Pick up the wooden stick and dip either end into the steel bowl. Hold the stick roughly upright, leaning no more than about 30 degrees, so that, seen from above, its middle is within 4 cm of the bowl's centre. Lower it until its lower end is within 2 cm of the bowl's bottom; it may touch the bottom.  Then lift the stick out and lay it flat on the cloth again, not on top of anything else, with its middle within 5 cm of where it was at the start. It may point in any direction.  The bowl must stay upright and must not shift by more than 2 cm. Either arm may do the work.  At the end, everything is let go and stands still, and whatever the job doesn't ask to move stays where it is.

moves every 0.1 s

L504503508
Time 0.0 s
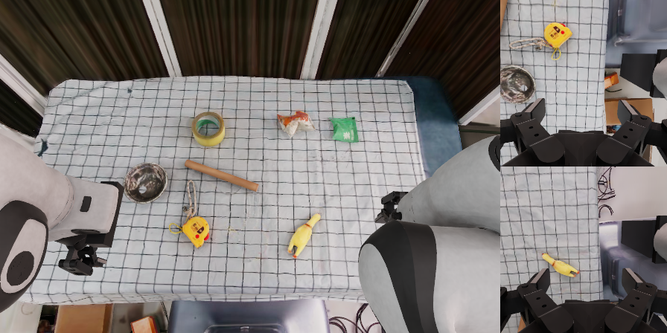C565 R562644274501600497494497400085e555557160 L435644279501600498498498400085e430558163

L509507516500501499500
L515512528500502497500
L522517537499504495500
L527521543498505493500
L522518534497504494500
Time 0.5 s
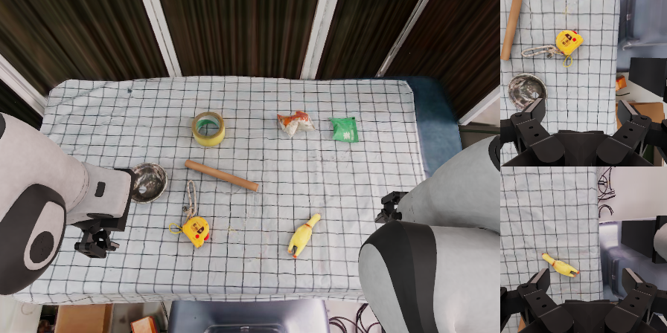C565 R562644274501600497494498400085e555557160 L439647288504600501496501400085e430554171

L522520535497505494494
L522520537497505493494
L525520541498506492495
L521517535498505493500
L521519536498505493500
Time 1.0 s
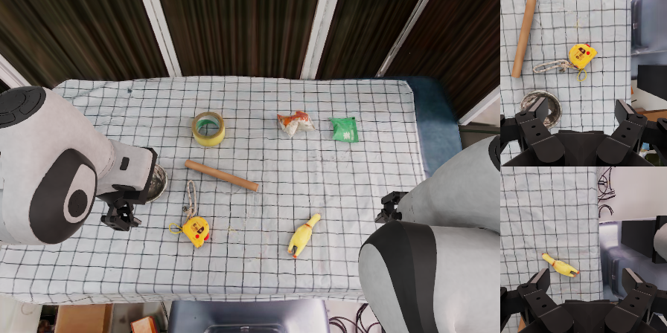C565 R562644274501600497494498400085e555557160 L446653299510599499490500401079e430550188

L522521538498505492500
L525523541498506491500
L520520534498505493500
L521522536498505493494
L522524537498505492494
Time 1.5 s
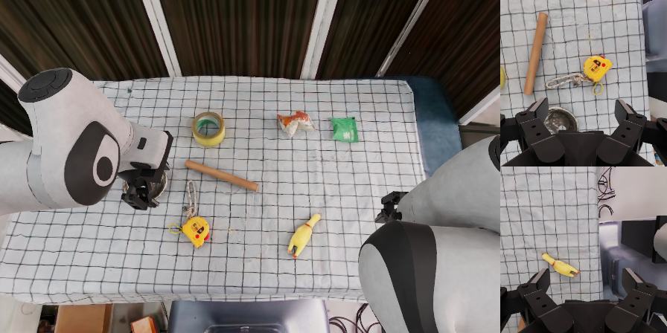C565 R562644274501600497494498400085e555557160 L453659311517598497484500401076e432550204

L525525541498506492495
L520522534498505493500
L521525535498505493500
L522527536498505493500
L524529539499505492500
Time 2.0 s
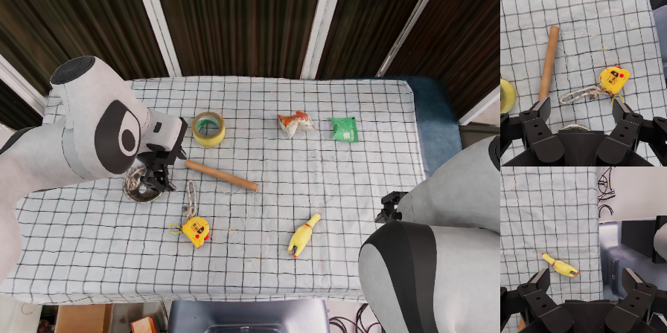C565 R562644274501600497494498400085e555557160 L460667322525597494478499402074e434553220

L520525533499504494500
L521529533499505494494
L523531533498505493494
L526534535498506492494
L522529530499505493500
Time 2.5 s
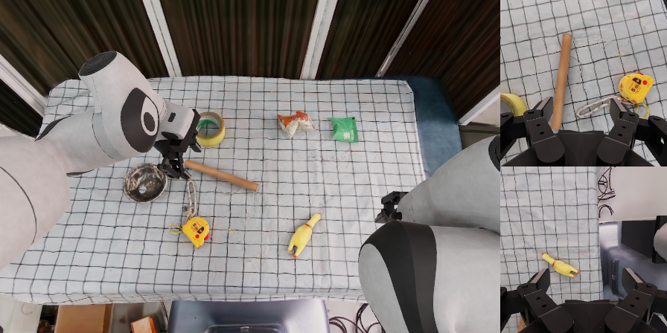C565 R562644274501600497494498400085e555557160 L466676332531595491473500404068e437558234

L522534527498505493500
L521534524498505493500
L519534522498504493500
L517531520498504493500
L514525517499503494500
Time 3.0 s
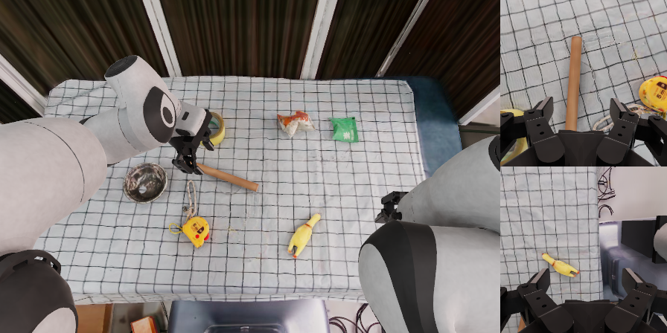C565 R562644274501600497494498400085e555557160 L472687339535593487467499405067e439566246

L511521513499502494500
L510518509500502495500
L508515506500501496500
L508514505500501496500
L508513505500500496500
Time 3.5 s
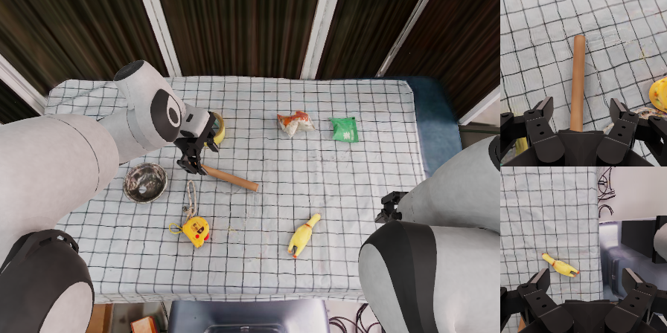C565 R562644274501600497494498400085e555557160 L474692341537592485466499406067e440570251

L507514506500500496500
L507514506500500497500
L506514506501501497500
L506511506501501497500
L505508505501500497500
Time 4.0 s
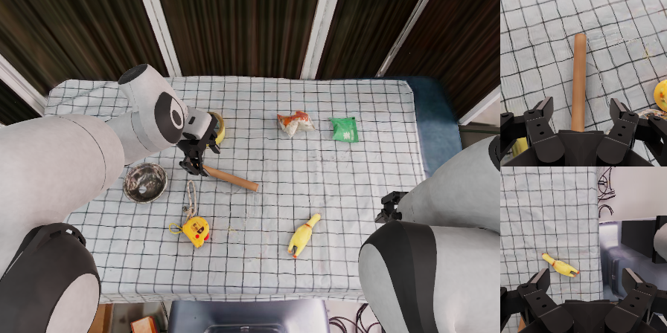C565 R562644274501600497494498400085e555557160 L474695341537592485465499406067e440571253

L505506505501500497500
L504504505501500497500
L504504504500500497500
L504504504500500497500
L504505503
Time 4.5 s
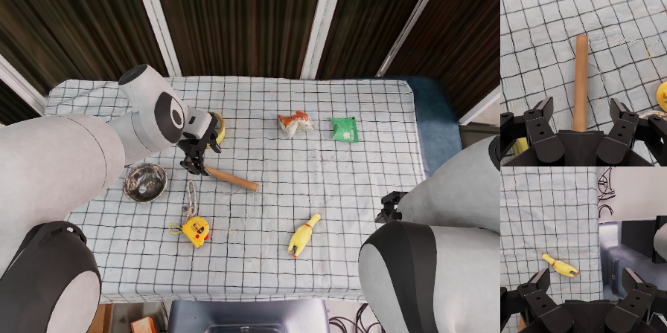C565 R562644274501600497494498400085e555557160 L475696342539591485465500406067e440572253

L503504503
L502502502
hold
hold
hold
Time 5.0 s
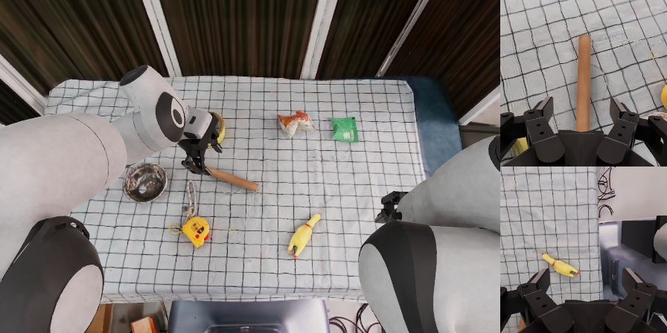C565 R562644274501600497494498400085e555557160 L476697343540591485465500406067e440573255

hold
L499499498
L499499498
L499499498
L499499498
L499499498
L499499498
L499499498
L499499498
L499499498
L499499498
L499499498
L499499498
L502510497
L504520496
L506530496
L508535498
L509536500
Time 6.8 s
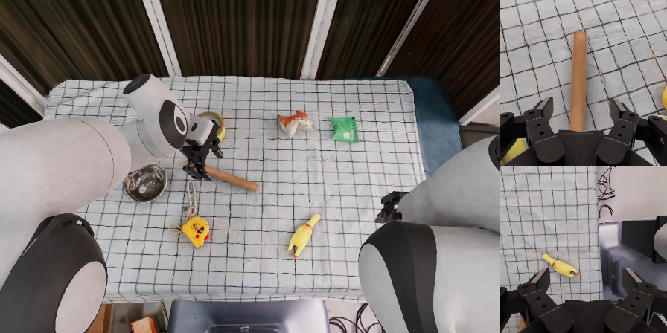C565 R562644274501600497494498400085e555557160 L476702340540590484465499406067e440574256

L509533502
L508527504
L507520505
L506516506
L506514507
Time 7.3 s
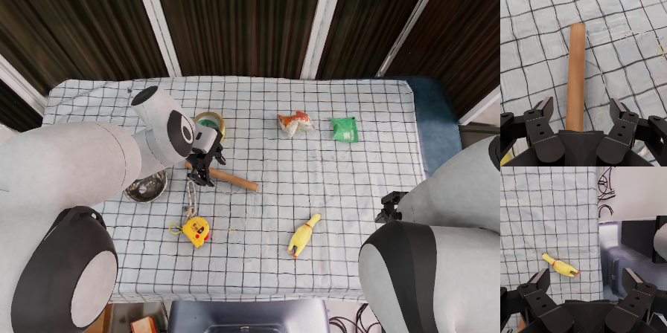C565 R562644274501600497494498400085e555557160 L477710339540590484465499406067e441577259

L506515507
L507516507
L507517507
L507516507
L506513508
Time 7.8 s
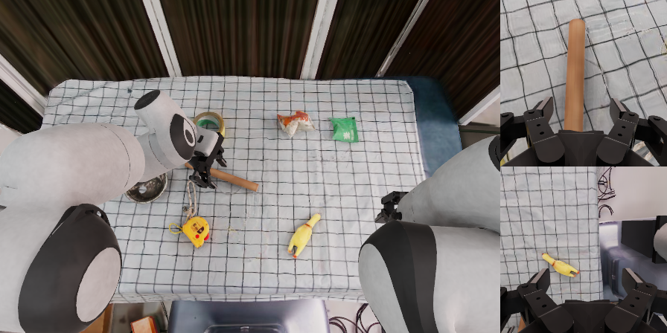C565 R562644274501600497494498400085e555557160 L478712338540590484465499406067e441579260

L506510508
L505508509
L505507509
L505507509
L505507508
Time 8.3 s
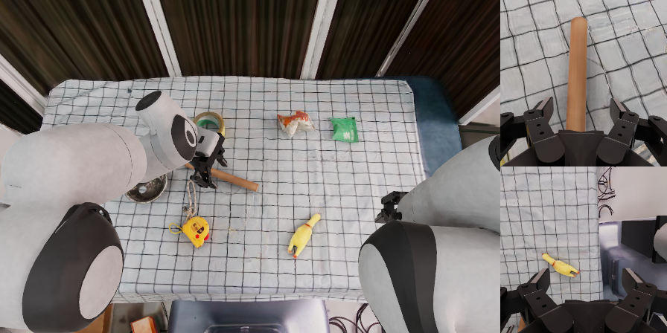C565 R562644274501600497494498400085e555557160 L478714339540591485465500406067e441580261

L504506506
L503504504
L501501502
hold
L499497499
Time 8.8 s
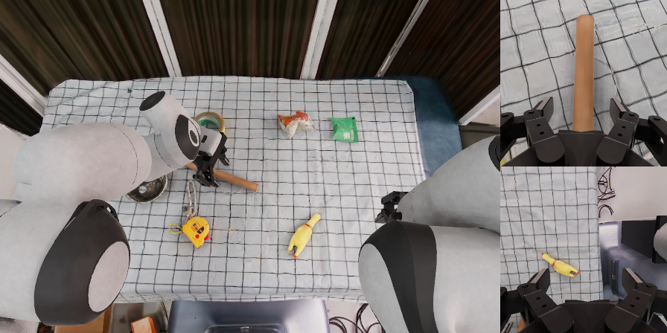C565 R562644274501600497494498400085e555557160 L480715341540591485465500406067e442581262

L498497498
L498498498
L498498498
L498498498
L498498498
L498498498
L498498498
L499498498
L499498498
L499498497
L499499497
L499499497
L500500498
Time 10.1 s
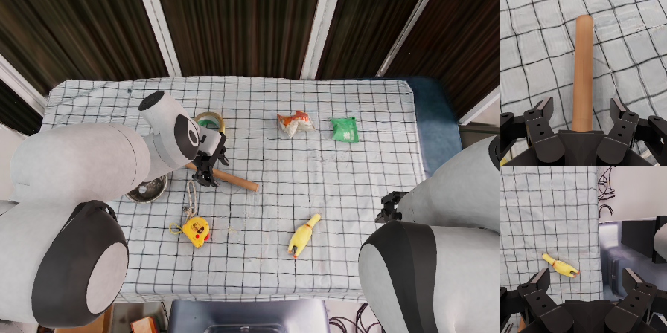C565 R562644274501600497494498400085e555557160 L479715341540591485465500406067e442581262

hold
hold
hold
hold
L500500500500499500460
L500500500500499500460
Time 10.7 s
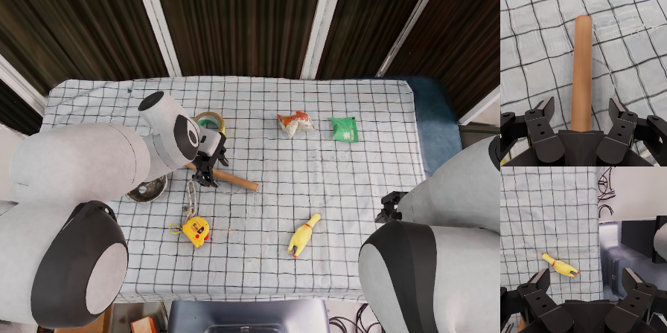C565 R562644274501600497494498400085e555557160 L479715340540591485465500406057e442581261

L500500500500499500460
L500500500500500500460
L500500501500500500467
L500500501500500500476
L500501500500500500477
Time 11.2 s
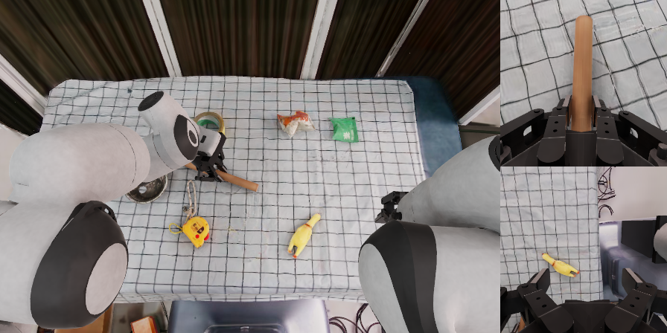C565 R562644274501600497494498400085e555557160 L479715340540591485465500406023e442580261

L500500501500500500477
L500500501500500500477
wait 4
L500491501
L500481501
L496460501502500505490
L491441499504500510490
L476431494505500518490
L464427489506500523490
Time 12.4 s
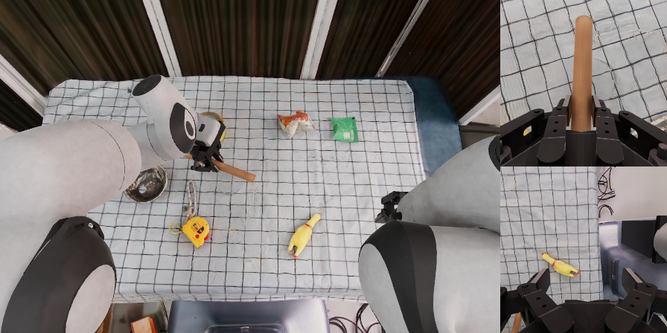C565 R562644274501600497494498400085e555557160 L476700344532594491465503406023e442573254

L453437486507499526490
L447449484507499527490
L446464484507499527490
L449474485507499526490
L462484489506499520490
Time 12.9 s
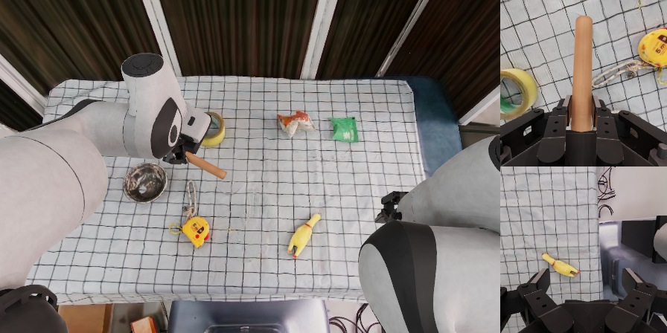C565 R562644274501600497494498400085e555557160 L457682340501600500464500407023e442561239

L464485491508499520490
L462484493509499521490
L470486494508499518490
L468483493509499519490
L464480493510500521490
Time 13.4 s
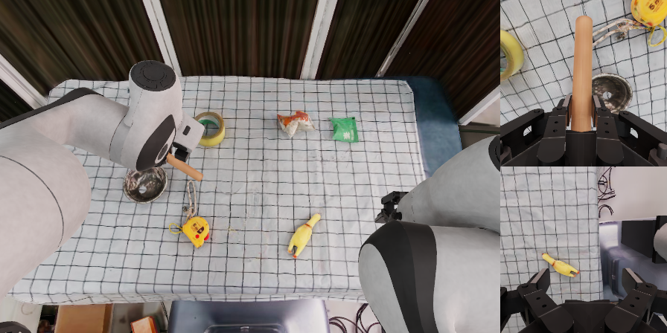C565 R562644274501600497494498400085e555557160 L444677338477597508464499407023e441558233

L473484495508500517490
L471484493509500517490
L468483492509500520490
L474486493508499517490
L474486492507499517490
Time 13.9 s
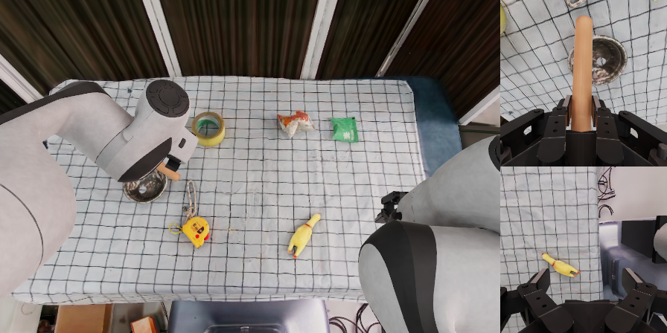C565 R562644274501600497494498400085e555557160 L433673337457589517464500407023e439556228

L475486492507499517490
L474486493508499517490
L481488494506499513490
L483490496505500510490
L484491498504500507490
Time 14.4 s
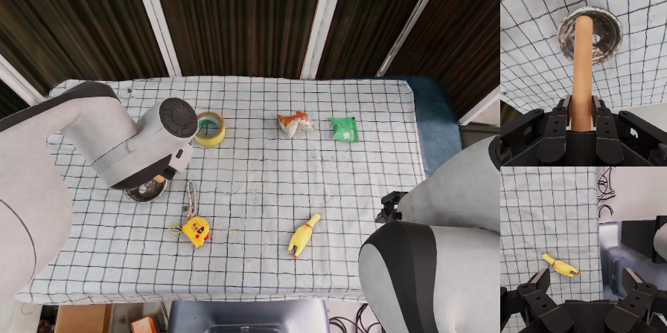C565 R562644274501600497494498400085e555557160 L426671335445581520464499407023e439555226

L484491499504500506490
L484491499504500506490
L486491499504500506490
L487492499504500505490
L487492499504499505490
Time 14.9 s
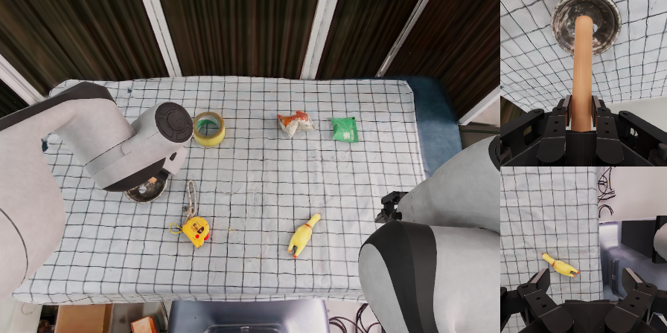C565 R562644274501600497494498400085e555557160 L422670334442579521464499407023e438555226

L488492499504499505490
L491493500504500504490
L493493500503500504490
L495493500503500504490
L495493501503500503490
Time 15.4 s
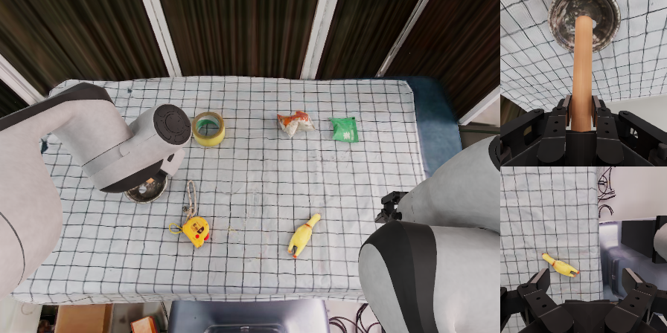C565 R562644274501600497494498400085e555557160 L420670334441578522464499407023e438554225

L495493501503500503490
L496494500503500503490
L497495499
L499497499
hold
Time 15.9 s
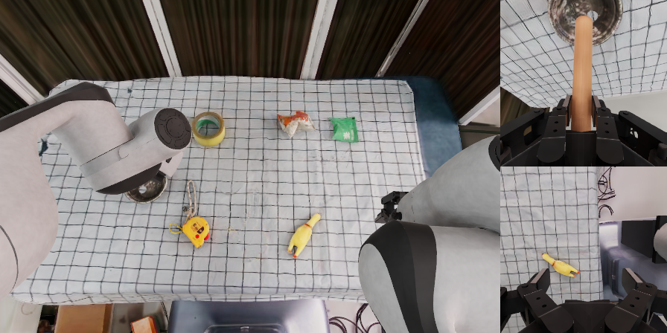C565 R562644274501600497494498400085e555557160 L419668334439575524464501407023e437554224

hold
hold
hold
hold
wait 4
L501510499501500503490
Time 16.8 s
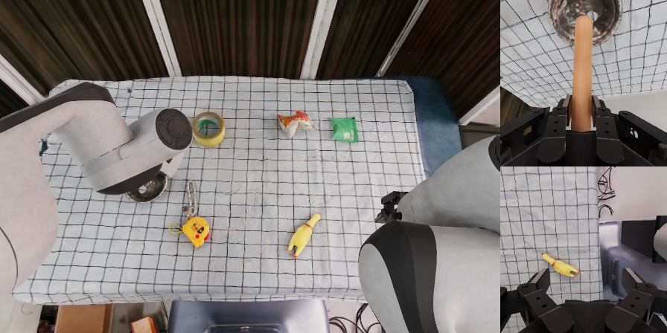C565 R562644274501600497494498400085e555557160 L419668334438575524464501407023e437554224

L503519498502500505490
L505530497503500509490
L506536498503499510490
L506537500502499511490
L505533503502499510490
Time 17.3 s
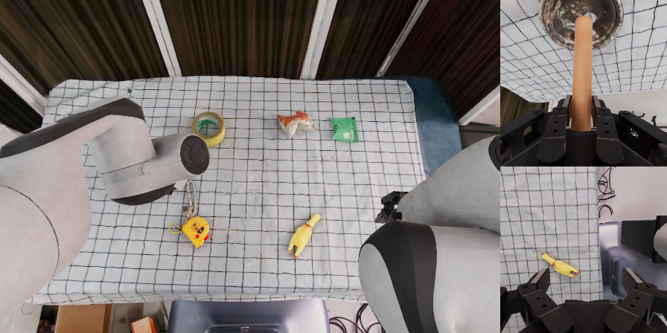C565 R562644274501600497494498400085e555557160 L420677331431567527464501407023e441556229

L504525505501500508490
L502519507501500505490
L501515508
L501513508
L501513508
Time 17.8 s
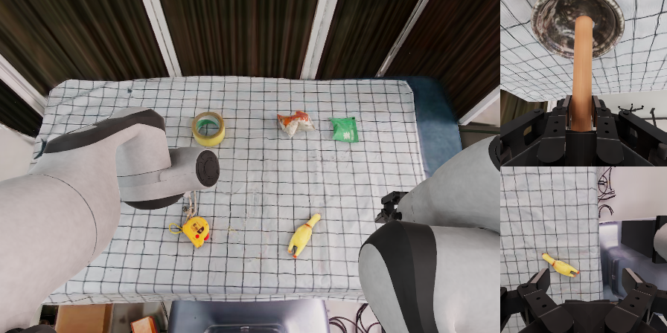C565 R562644274501600497494498400085e555557160 L420683331427563528464501407023e445559234

L502514508
L502515508
L503515508
L503513508
L504511508
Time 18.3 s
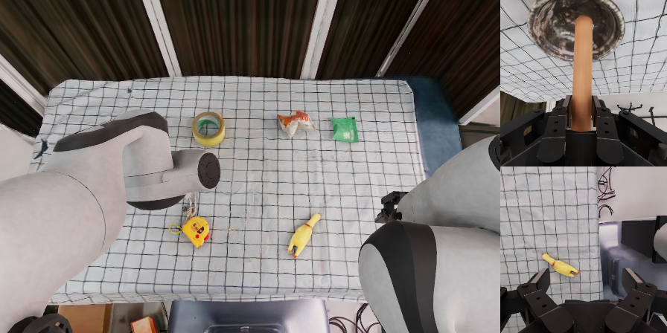C565 R562644274501600497494498400085e555557160 L420685331427562528465500406023e446560235

L504509508
L504508508
L503508507
L501506505
L499504503
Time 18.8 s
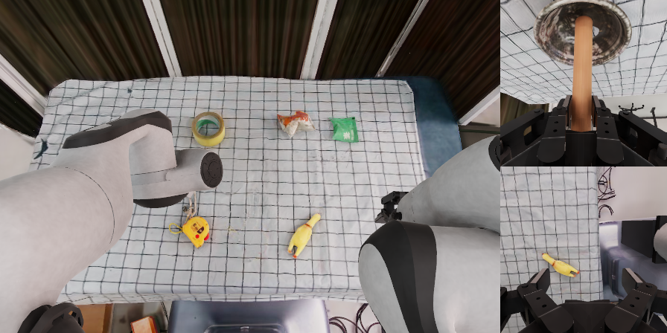C565 R562644274501600497494498400085e555557160 L421687333427562528464500407023e447561237

L499502501
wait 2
L501498499
L501498499
L500498499
L500498498
L500498498
L500498498
L500498498
L500498498
L500498498
L500498498
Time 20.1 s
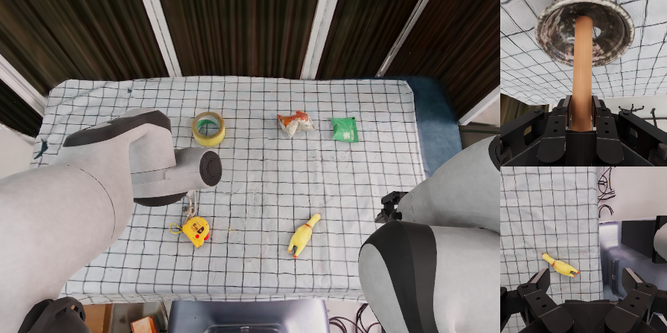C565 R562644274501600497494498400085e555557160 L421687333427563528464501407023e447562238

L500499498
L500499498
L499500498
L499500497
L499501497
L499500498
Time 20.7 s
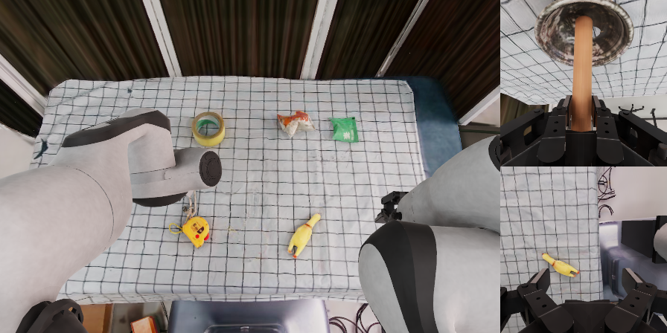C565 R562644274501600497494498400085e555557160 L421687333427563528464501407023e447561238

hold
hold
L500489500
L500480500
L504459501499500498490
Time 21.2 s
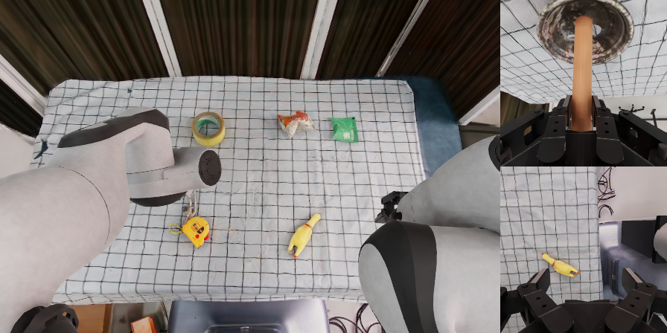C565 R562644274501600497494498400085e555557160 L421685334428563529464501407023e446560236

L508441500497500495490
L517447501494500487490
L524458503491500481490
L529481505489500476490
L533499510489500474490
